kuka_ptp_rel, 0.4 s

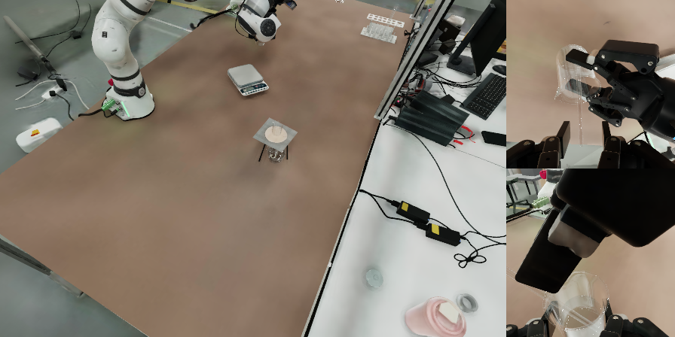R joints 40 43 23 -100 72 144 -125, 258 178 81, -40 71 -58, 87 50 1, 53. L joints -15 -8 -23 -149 -57 124 -31, 250 172 172, -38 -54 -75, 62 -75 22, 39. Camera 854 -1153 880, -23 54 -81, 89 46 6

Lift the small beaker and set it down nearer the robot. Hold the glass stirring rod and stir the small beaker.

R: PTP_REL {A1 0.07, A2 2.17, A3 0.00, A4 1.33, A5 -0.37, A6 0.11, A7 -0.49}
R: GRIP(13.0)
L: PTP_REL {A1 -2.43, A2 -3.10, A3 -4.64, A4 -3.83, A5 -2.48, A6 9.01, A7 -5.61}
L: GRIP(42.1)
